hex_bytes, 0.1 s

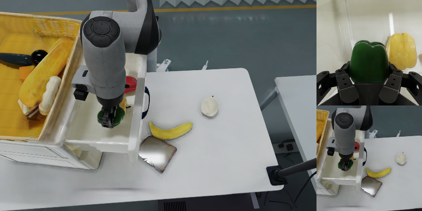R -144 603 285, -11 99 -9, 16 10 98, 60. Camera 865, 0 88 47, 100 -1 0

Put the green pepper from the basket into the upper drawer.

7FE7FD893800800800C2F
